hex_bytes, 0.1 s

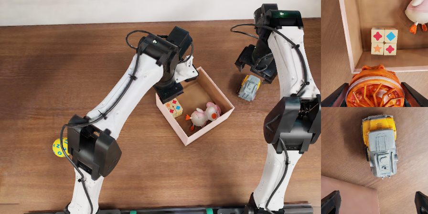R 284 755 411, 4 100 -2, 81 -5 -59, 76. L 6 733 343, 6 99 8, 49 4 -87, 51. Camera 901, -1 93 37, 100 1 0

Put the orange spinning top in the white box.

82F81C8397FF7ED7F63B78178158507F97EB7FC9E7
